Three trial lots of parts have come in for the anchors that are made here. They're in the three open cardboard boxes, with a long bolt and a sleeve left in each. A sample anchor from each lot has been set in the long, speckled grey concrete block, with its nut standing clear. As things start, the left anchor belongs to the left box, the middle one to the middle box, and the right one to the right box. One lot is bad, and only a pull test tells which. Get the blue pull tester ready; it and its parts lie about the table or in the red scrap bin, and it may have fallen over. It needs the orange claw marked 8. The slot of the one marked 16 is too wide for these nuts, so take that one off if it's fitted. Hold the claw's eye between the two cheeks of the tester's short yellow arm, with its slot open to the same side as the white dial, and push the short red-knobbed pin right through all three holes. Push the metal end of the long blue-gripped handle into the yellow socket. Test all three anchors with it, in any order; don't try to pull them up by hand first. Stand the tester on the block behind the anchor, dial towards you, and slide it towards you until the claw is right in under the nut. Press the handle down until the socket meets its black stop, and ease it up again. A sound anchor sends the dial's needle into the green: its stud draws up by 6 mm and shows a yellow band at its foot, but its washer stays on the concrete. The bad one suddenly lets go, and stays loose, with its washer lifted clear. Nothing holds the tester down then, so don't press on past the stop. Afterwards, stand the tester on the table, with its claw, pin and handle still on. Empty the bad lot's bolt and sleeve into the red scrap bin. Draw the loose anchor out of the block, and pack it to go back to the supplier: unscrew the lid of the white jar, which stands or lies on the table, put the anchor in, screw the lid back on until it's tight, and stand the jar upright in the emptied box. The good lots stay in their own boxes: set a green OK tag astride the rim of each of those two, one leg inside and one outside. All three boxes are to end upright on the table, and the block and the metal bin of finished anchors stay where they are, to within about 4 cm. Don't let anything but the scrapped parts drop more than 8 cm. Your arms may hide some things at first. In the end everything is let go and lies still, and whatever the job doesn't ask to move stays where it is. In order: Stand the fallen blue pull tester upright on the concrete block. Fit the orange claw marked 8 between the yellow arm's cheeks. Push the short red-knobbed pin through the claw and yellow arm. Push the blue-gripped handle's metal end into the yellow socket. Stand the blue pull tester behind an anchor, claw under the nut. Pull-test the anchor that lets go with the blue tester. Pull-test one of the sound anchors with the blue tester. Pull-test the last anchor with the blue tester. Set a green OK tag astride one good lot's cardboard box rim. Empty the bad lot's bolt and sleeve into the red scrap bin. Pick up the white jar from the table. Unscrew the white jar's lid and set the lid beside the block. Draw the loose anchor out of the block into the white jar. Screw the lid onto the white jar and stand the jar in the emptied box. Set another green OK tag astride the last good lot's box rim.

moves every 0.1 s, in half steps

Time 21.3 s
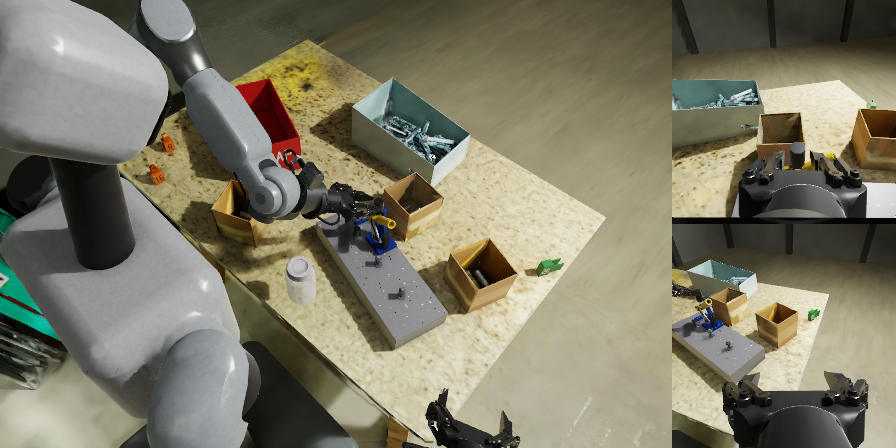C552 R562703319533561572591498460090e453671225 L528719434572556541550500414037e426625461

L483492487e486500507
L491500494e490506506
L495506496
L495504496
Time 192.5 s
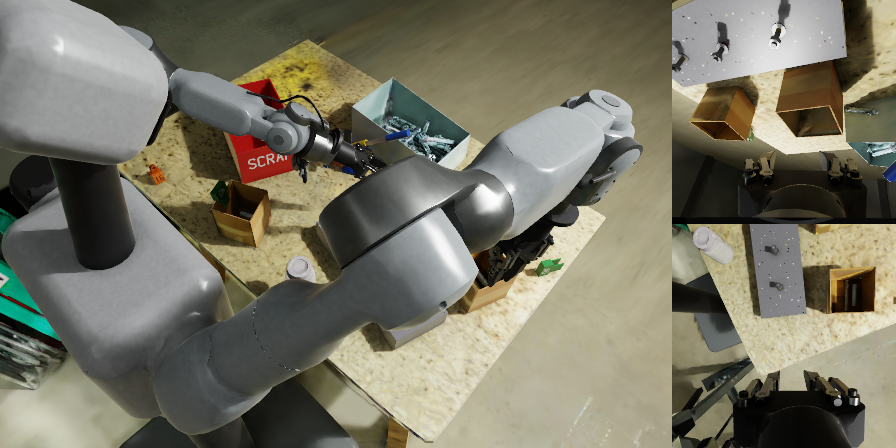C552 R573682362491599490591513540035e517583307 L542718453581559508480515597062e400652472

L578552509501466519500e641496476
L565552499503468519500e633496468
L549548488503470519500e623498459
L536542481505472520500e608498455
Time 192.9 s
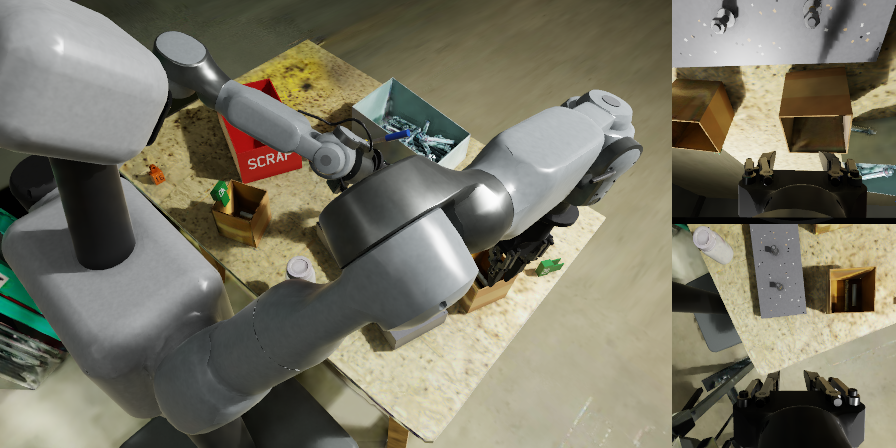C552 R573682362491599490591513540035e517583307 L554729451567570526456509589062e426651465

L525534478505476518500e593498455
L515526475504482516500e573498460
L509518484503486511500e550500468
L505508491502492507500e528500481
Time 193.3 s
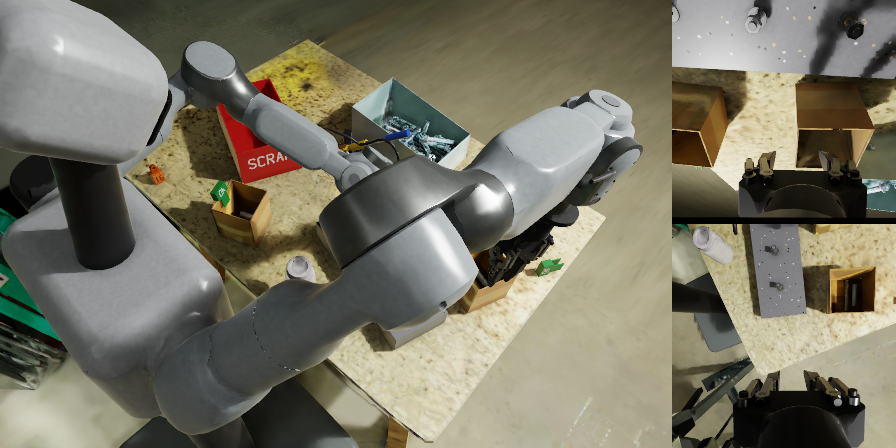C552 R573682362491599490591513540035e517583307 L557733446555575535445501583062e440651458

L502504499e510500492
hold
hold
hold
hold
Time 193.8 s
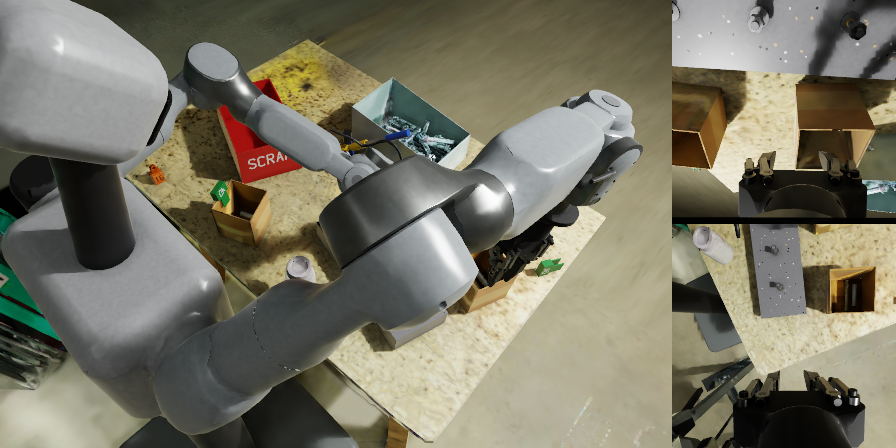C552 R573682362491599490591513540035e517583307 L557734446554576536444501583062e442651457

L505510505500500500467
L512518509500502500467
L515522512500502500478
L513518512501502498494
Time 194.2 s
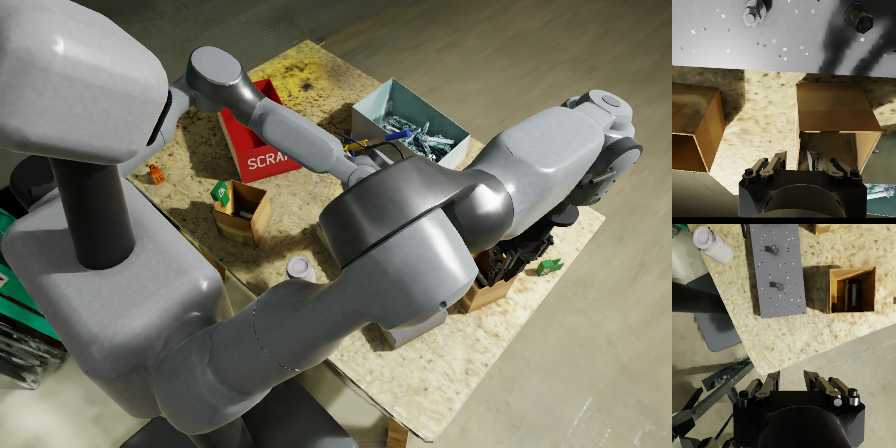C552 R573682362491599490591513540035e517583307 L559737447555576535445501584031e443653456

L513518512e502526499
L513522512e505528497
L510518509
L512514509
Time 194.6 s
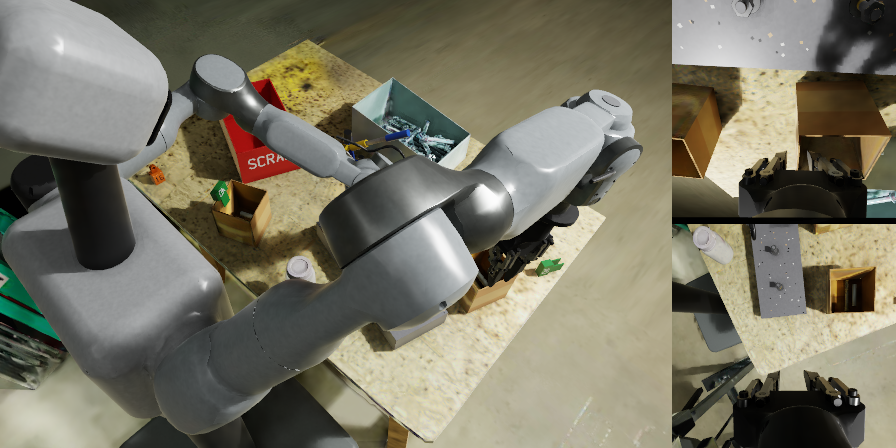C552 R573682362491599490591513540035e517583307 L562741449556575535445501584030e443657456

L512514509
L509516511
L508510508
L503504505500500500470
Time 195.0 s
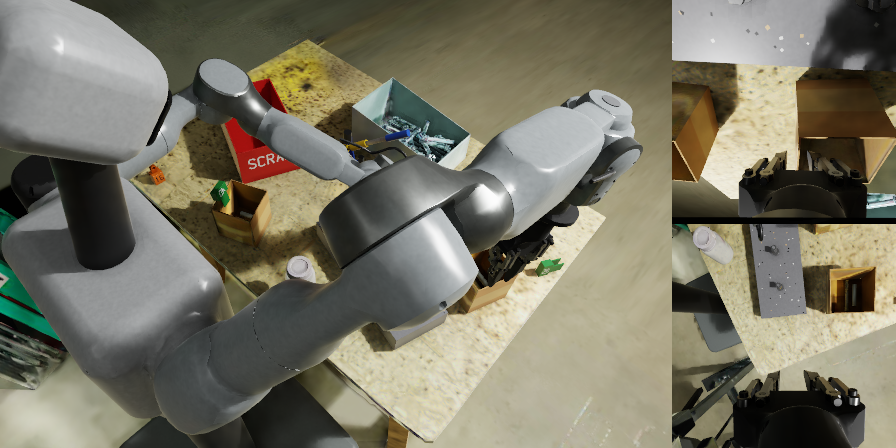C552 R573682362491599490591513540035e517583307 L563743450556575535445501584024e445658455

L501500502500500500470
L500500500500500500482
hold
hold
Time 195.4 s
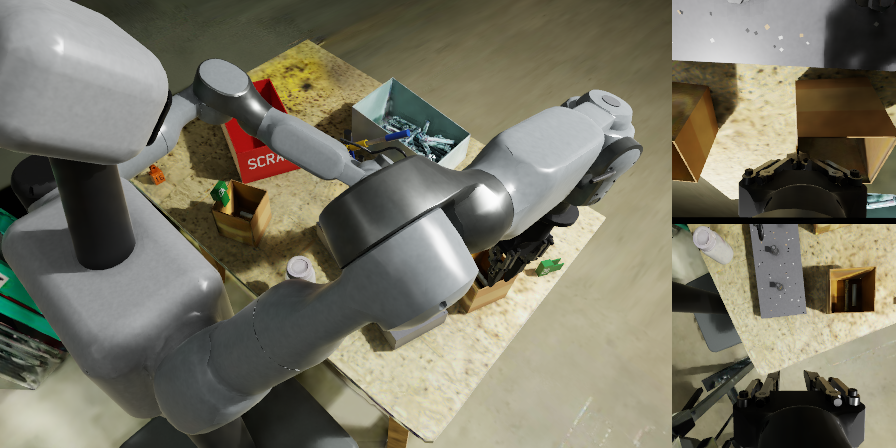C552 R573682362491599490591513540035e517583307 L563743451555576535445501584002e445658455

hold
L500488500
L500476500
L501466502
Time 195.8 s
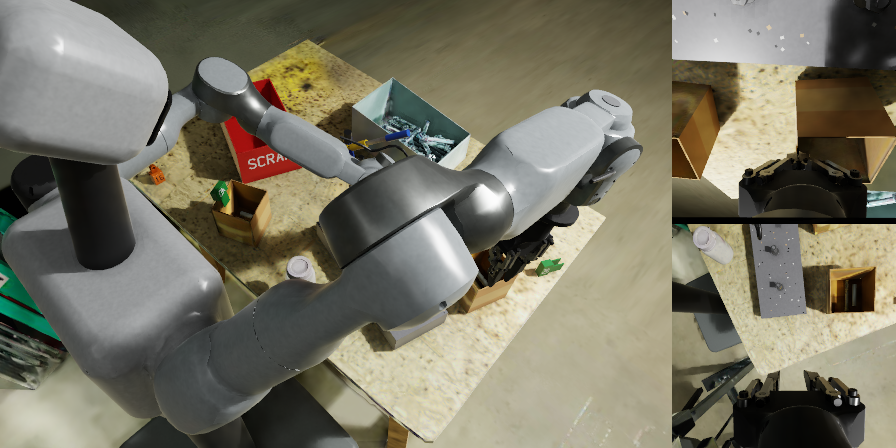C552 R573682362491599490591513540035e517583307 L563741450555576535445501584002e444657455

L503464503
L501466502
L501474502
L501484504
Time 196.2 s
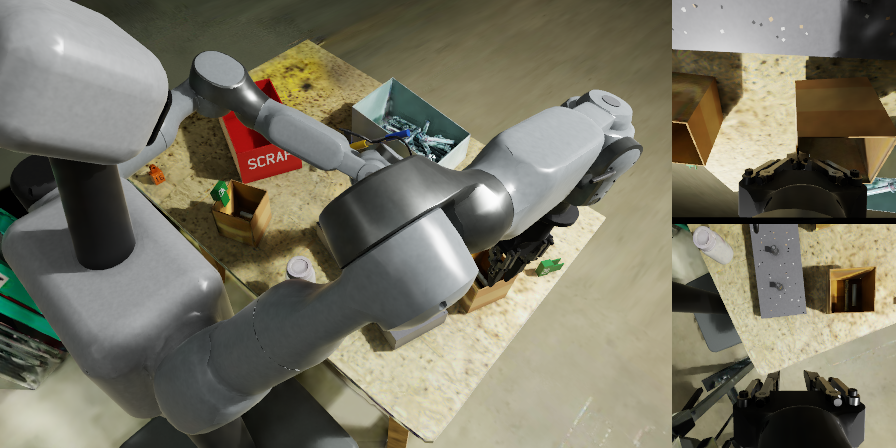C552 R573682362491599490591513540035e517583307 L563736450555576535445501584002e444655456

L501494502e498508501
L501496502e498510501
hold
L499496504
